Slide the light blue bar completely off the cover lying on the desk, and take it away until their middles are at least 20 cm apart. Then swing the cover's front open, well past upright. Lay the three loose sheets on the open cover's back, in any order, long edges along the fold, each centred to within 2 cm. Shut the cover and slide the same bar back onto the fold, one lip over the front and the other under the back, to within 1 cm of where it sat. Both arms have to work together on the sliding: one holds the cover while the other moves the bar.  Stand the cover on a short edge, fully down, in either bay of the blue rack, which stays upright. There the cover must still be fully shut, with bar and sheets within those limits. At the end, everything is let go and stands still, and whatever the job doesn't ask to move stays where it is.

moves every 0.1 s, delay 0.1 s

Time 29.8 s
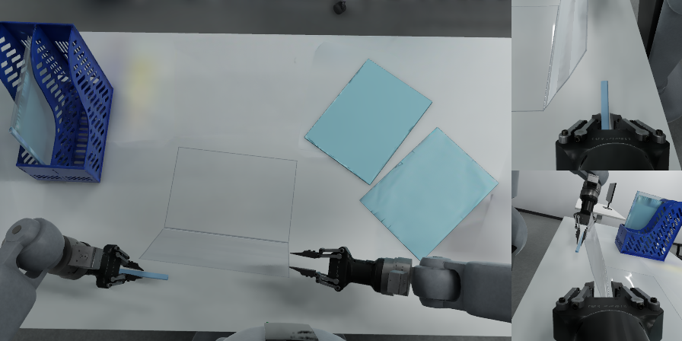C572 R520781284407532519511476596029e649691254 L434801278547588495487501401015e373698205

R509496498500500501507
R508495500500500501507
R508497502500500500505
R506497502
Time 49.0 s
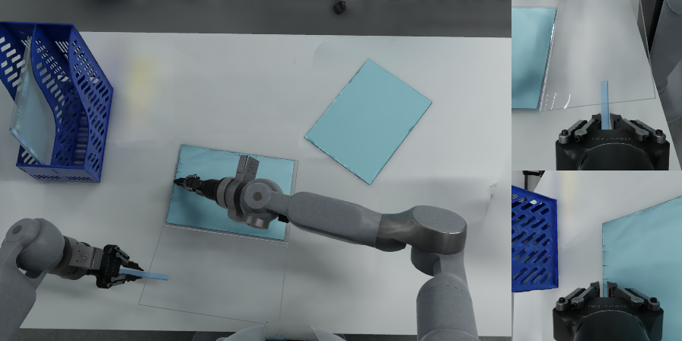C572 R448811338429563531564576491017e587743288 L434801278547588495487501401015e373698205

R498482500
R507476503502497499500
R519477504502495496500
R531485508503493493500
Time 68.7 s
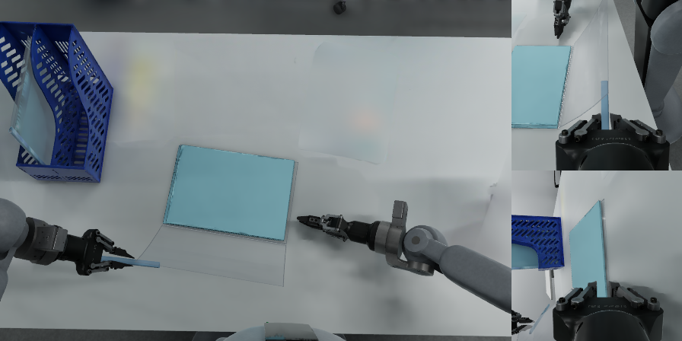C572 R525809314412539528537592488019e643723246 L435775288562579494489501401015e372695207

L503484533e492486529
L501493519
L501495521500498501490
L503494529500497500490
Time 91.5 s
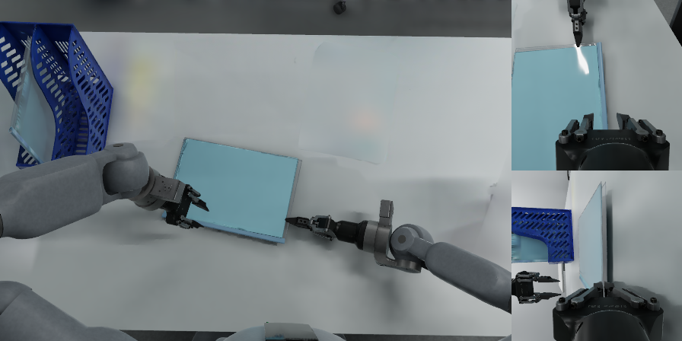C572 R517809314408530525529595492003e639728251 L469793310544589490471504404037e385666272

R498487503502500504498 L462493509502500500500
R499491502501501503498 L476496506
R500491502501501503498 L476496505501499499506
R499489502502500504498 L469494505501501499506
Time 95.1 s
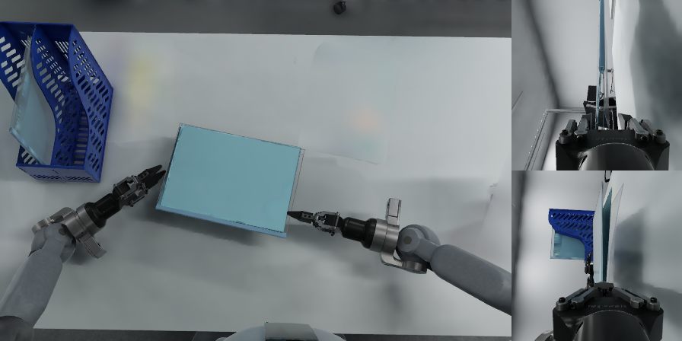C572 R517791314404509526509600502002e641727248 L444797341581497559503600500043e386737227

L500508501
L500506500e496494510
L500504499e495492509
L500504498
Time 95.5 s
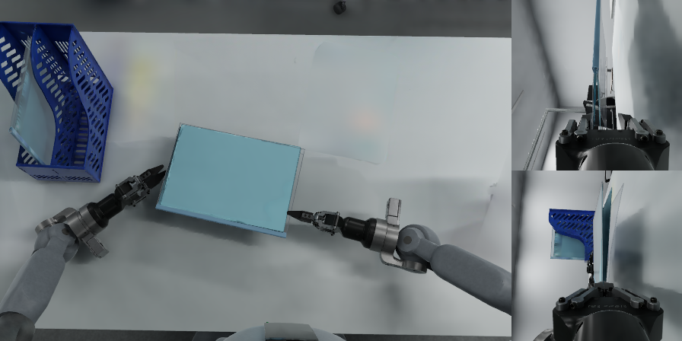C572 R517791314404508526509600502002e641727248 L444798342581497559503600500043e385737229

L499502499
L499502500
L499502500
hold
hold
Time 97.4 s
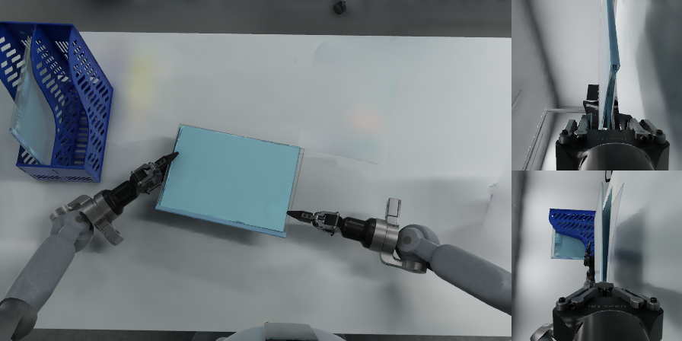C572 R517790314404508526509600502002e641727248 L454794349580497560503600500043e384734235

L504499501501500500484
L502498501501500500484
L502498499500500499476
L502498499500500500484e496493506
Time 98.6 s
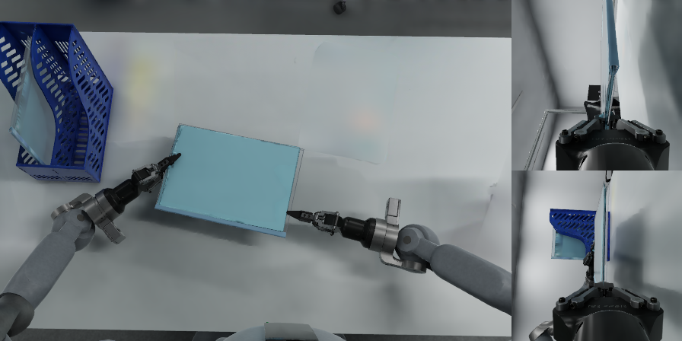C572 R517790314404508526509600502002e641727248 L455793350580497560503600501007e383732237

hold
R501500500500500500514 L500500500
R501500500500500500505 L500500500
hold
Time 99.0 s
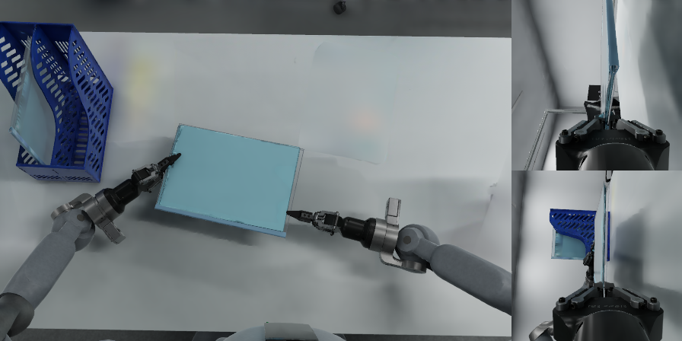C572 R517790314404508526509600502007e641727248 L455793350580497560503600501007e383732237

hold
hold
hold
hold
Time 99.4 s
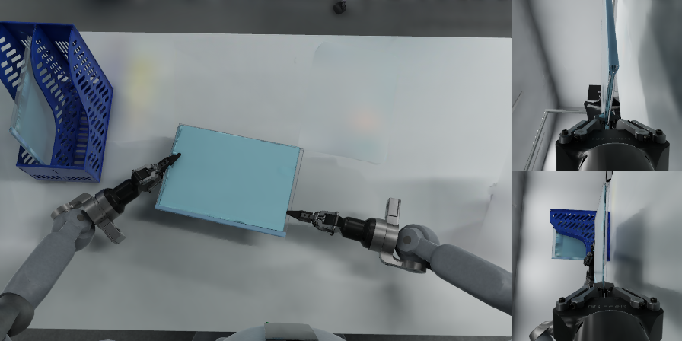C572 R517790314404508526509600502003e641727248 L455793350580497560503600501007e383732237

R504500499500500500505
R508500498500500500505
R517499496499500499505 L501498500500500501494
R522498494 L501496500500500503494
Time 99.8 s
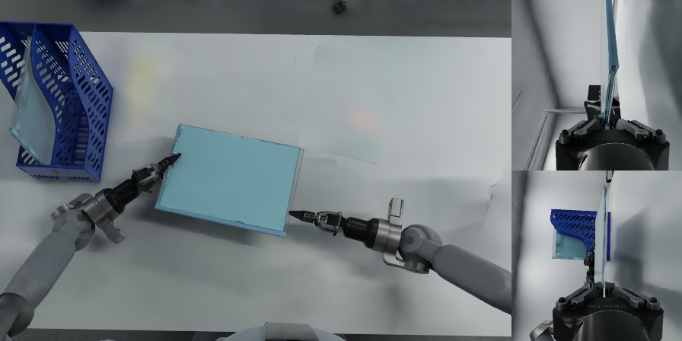C572 R522790313404509526510600502007e643724245 L455793349580498560502600500007e381729237

R527494493498500496509 L501486502502500508494
R529492492497500493508 L503477503503500512494
R531488494496501491516 L506468503504500515494
R530487493496501491512 L509466501504500517494
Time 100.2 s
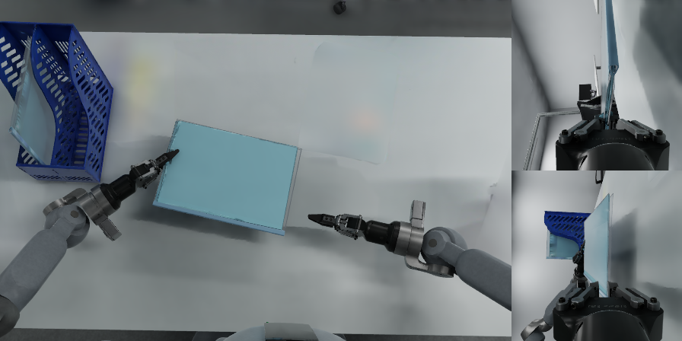C572 R535788310406521526521598496021e648713239 L454785351578512562482598504007e376717236

R528485494497500492518 L508462501504500516494
R525487495497500492512 L507460501504500515494
R517490497498500495507 L506471500503500511494
R509492498499500497506 L505471500502500510494
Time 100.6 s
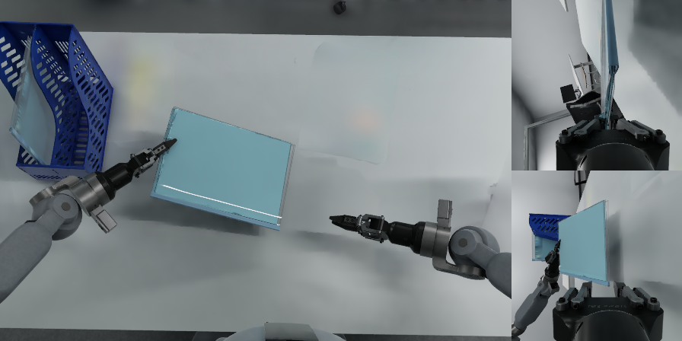C572 R544784309409532526531595492036e652703233 L454772352573525563462592508007e371698234

R507495498498500498505 L501468501502500512494
R506494498499500498500 L501464503503500511494
R503497499 L498467500502499511494
R499497500 L493467497502499512494
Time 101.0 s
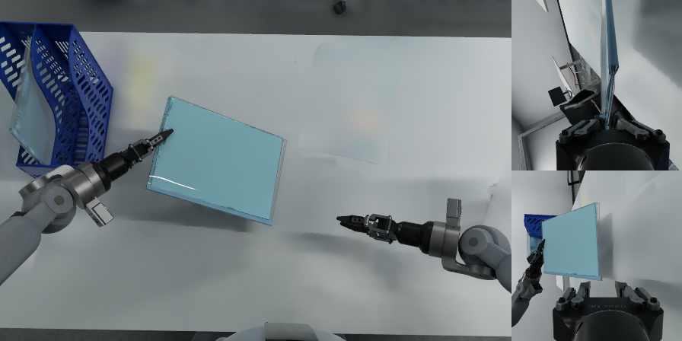C572 R546783308410534525533594491040e653701231 L453761353568534565448585509007e370683234

R498498500 L493466499503500512494
R498498500 L490470496502500511494
R498498499 L484470495502499511494
R498498499 L480471494502499511494
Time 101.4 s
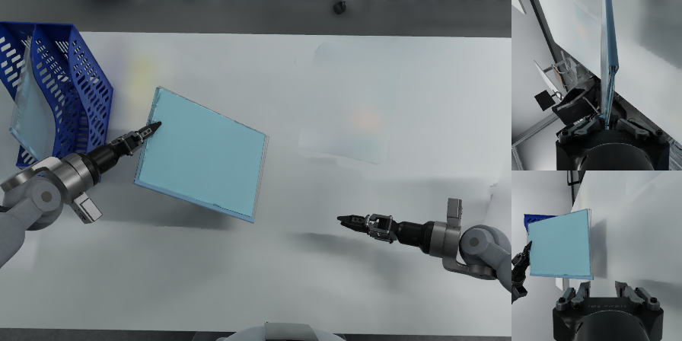C572 R546783308410534525533594491040e653700231 L447747352560543567434575511007e373664231

L489483495501500506494
L489483496501499507494e513468494
L483478494501499509494e519459490
L479471495502499511494
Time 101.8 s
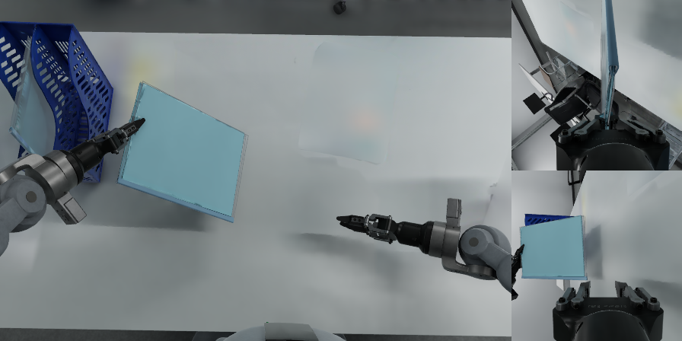C572 R546783308409534525533594491040e653700231 L440738351554548569426566512007e378649227

L487483496501499507494
L485484495501499507494
L478481493500499509494
L474474494501499511494
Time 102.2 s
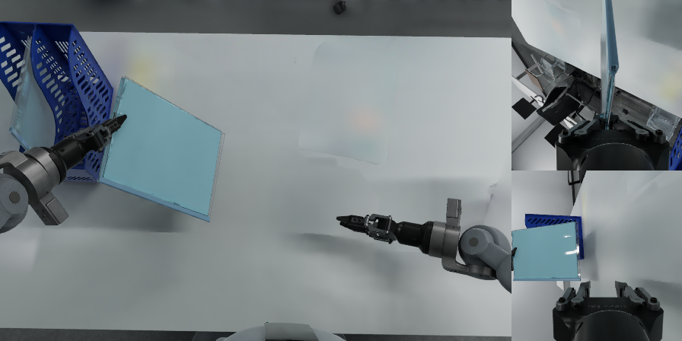C572 R546783308409534525533594491040e653700231 L432730348547554570418556511007e385637222

L484485496501499507494
L484486495501499506494
Re500497505 L477483492501499509494
Re500496505 L470477494502498511494
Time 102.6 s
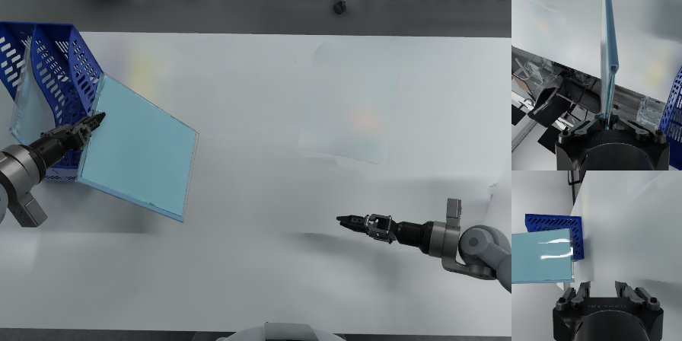C572 R546783308409534525533594491040e653700231 L422722346538558572411544511007e393628215

L481487496501499506494
L481487496500499506494
L474483493500498509494
L468476495502498511494
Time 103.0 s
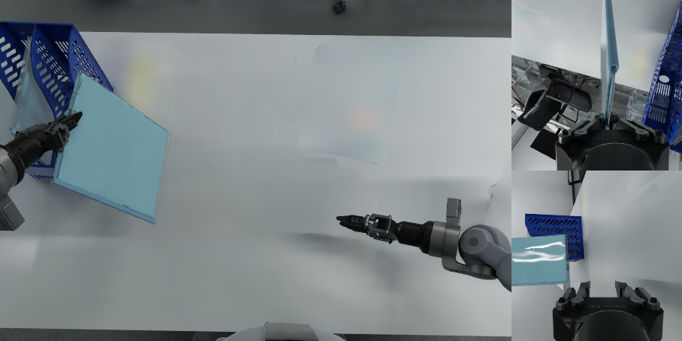C572 R546783308409534525533594491040e653700232 L415716344531561573407535510007e398624210

L481487497501499507494
L480489497501499508494
L472487494501498511494
L469484494501498511494
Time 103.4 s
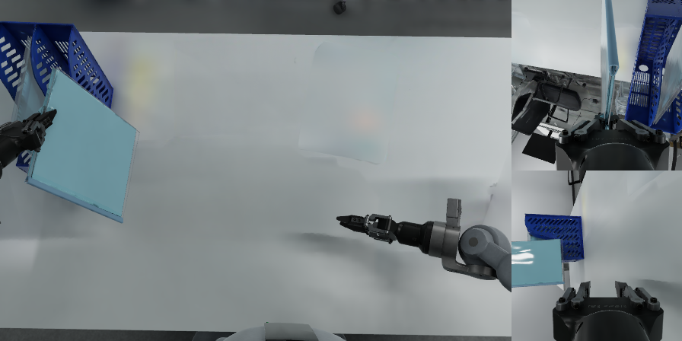C572 R546783308409534525533594491040e653699232 L405711342522563574403523509007e404620206

L473488495501498510494
L477491497501498509494
L481493497501499508494
L484494498501499506494
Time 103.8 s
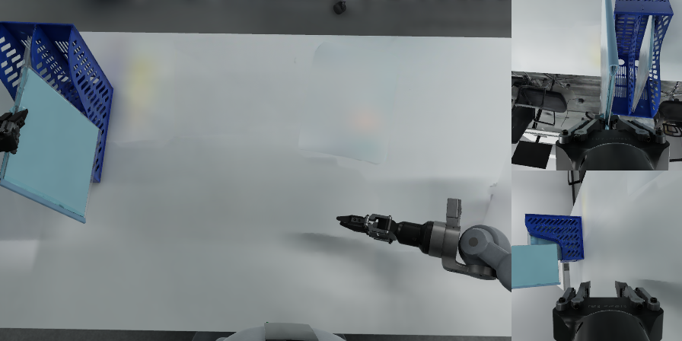C572 R546783308409534525533594491040e653699232 L396707340512565575401510508007e409617203

L486494499500499505494
L489495499500499504494
L491496499501499503494
Re500497505 L493497499501500503494
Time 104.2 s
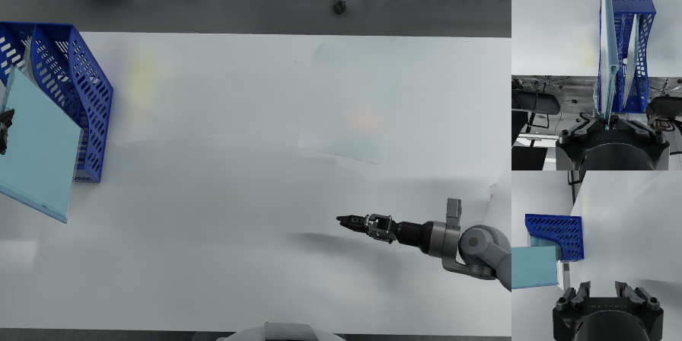C572 R546783308409534525533594491040e653699233 L392706340508565575400504507007e410616203

Re500497505 L493497499500500503494
L493497499500499503494
L493497499
L494498499500500502494
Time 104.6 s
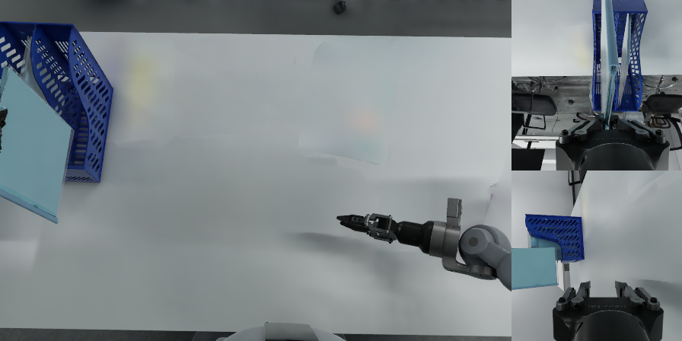C572 R546783308409534525533594491040e653698233 L390705339505566575400501506007e411616202

L496498500
L497498500
L498499500
hold
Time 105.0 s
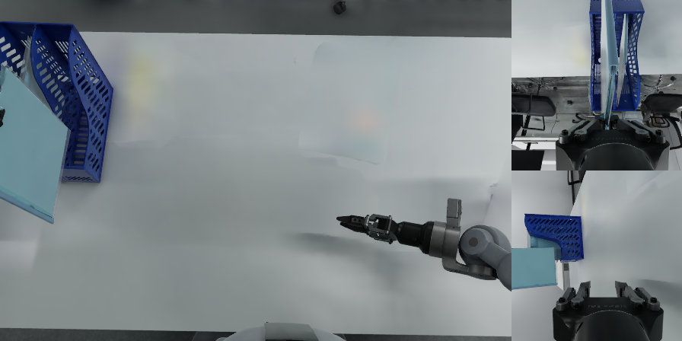C572 R546783308409534525533594491040e653698233 L389705339505566575400501506007e411616203

hold
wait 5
L500500508
L500500516
L502500527
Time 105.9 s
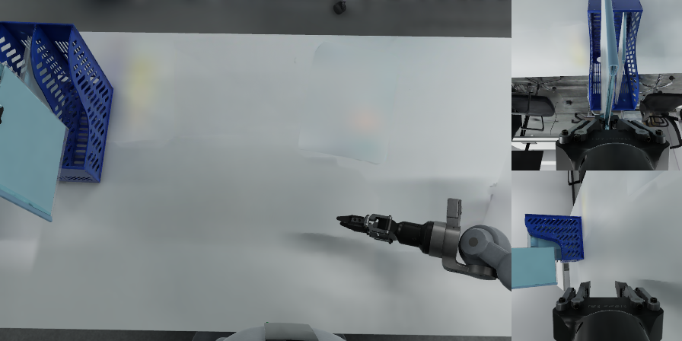C572 R546783308409534525533594491040e653698233 L389704342504565575400500506007e410616206

L502500534
L501500528
L500499528
L501499533
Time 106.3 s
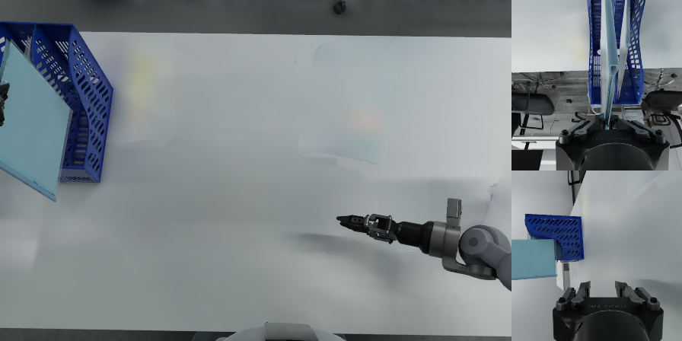C572 R546783308409534525533594491040e653698233 L390705354504566575400500506007e406616216

L501499529
L500499529
L501500534
L501500529
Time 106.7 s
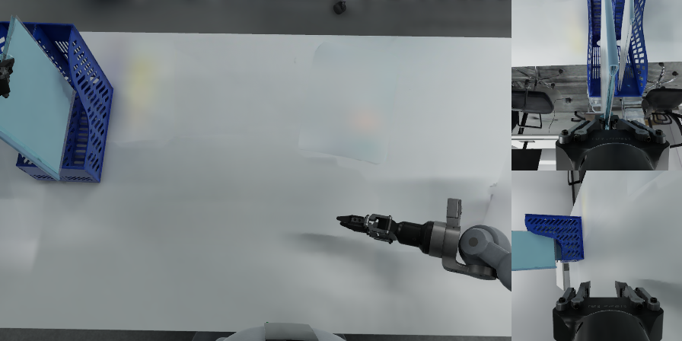C572 R546783308409534525533594491040e653698233 L390705369505566575400500506007e403618229

L500502529
L500505533
L501504522
L500514510
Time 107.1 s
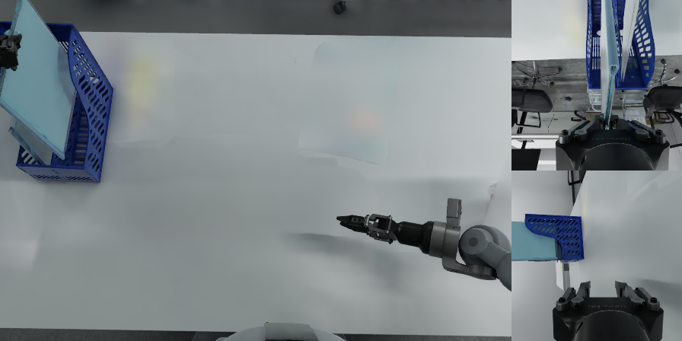C572 R546783308409534525533594491040e653698233 L391706378505566575400500506007e401620238

L500527506
L501538502
L503538500
L503526499
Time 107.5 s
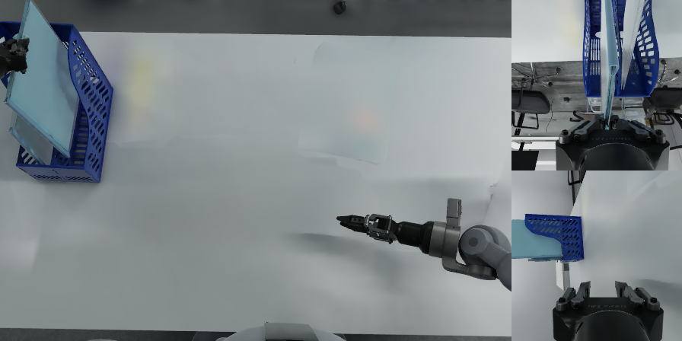C572 R546783308409534525533594491040e653698233 L390720380504565576400500506007e397624243

L503527499
L501530501
L502528498e489514506
L503522499e490512504
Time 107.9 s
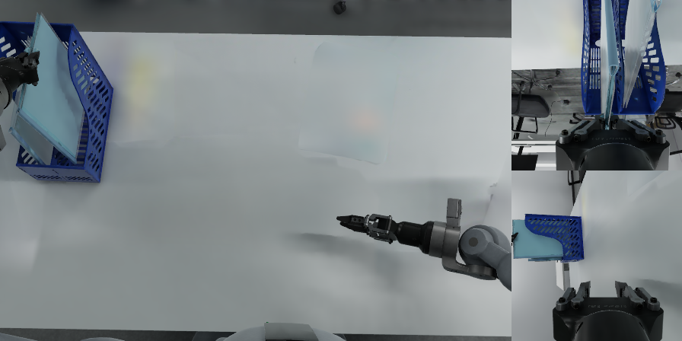C572 R546783308409534525533594491040e653698233 L390729380504566575400500506007e395628247

L503520500
L503521499
L502515500
L502511500
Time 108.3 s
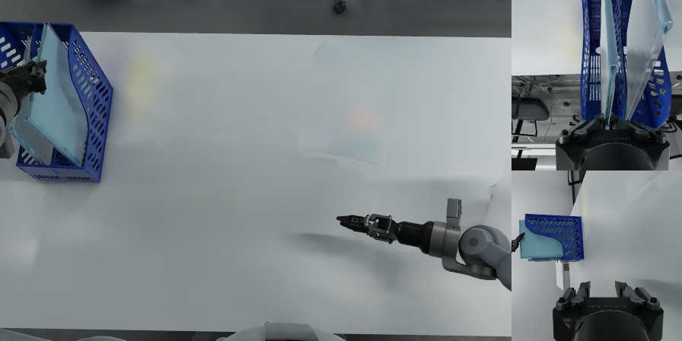C572 R546783308409534525533594491040e653698233 L390737380504565575400500506007e392632249

L501510500
L501509500
L501508500
L501506500
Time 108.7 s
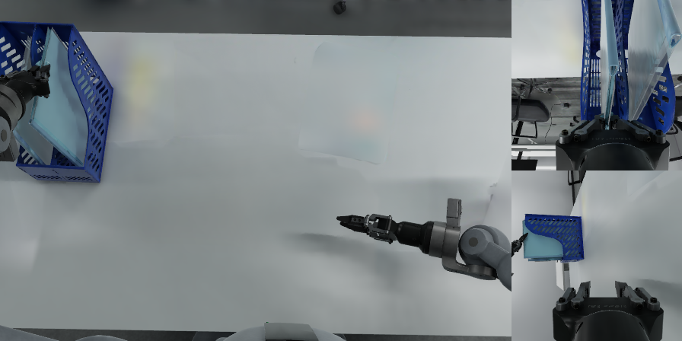C572 R546783308409534525533594491040e653698233 L391740380505566575400500506007e391633251

L501504500
L501504500
L501505500
L501506500
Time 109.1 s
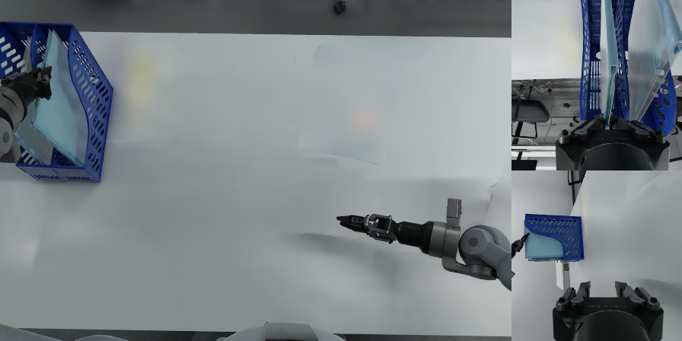C572 R546783308409534525533594491040e653698233 L390742380504566575400500506007e391634251

L501503501
hold
hold
hold
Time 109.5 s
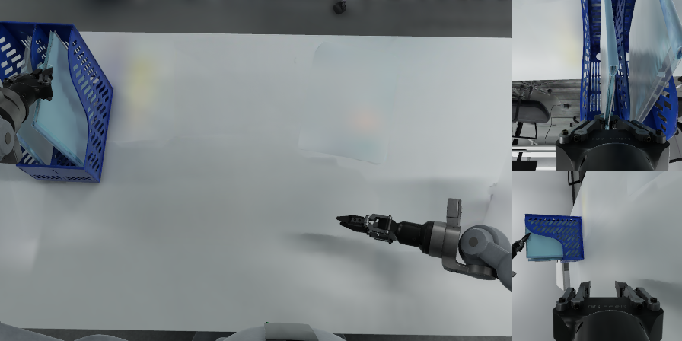C572 R546783308409534525533594491040e653698233 L390742380504565576400500506008e390635252

hold
L501500500500499500514
hold
L502501499
L501501499500500500492
L500500500500500500489
